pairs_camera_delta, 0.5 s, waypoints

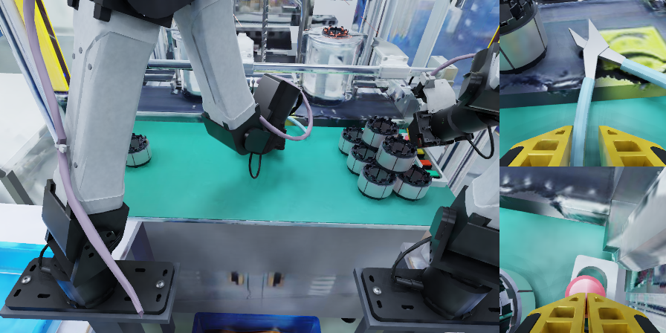R 354 -65 652, -6 12 99, 99 -13 8, 0. L 25 -87 694, 4 -21 98, 100 10 -2, 16. Camera 376, 2 -76 -64

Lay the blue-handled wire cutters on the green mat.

R: position x=-1 y=+4 z=+1 rotation rx=-1.1 ry=+0.0 rz=+0.2 | L: position x=+1 y=+1 z=-21 rotation rx=-0.3 ry=+0.3 rz=-0.3 grip=-16
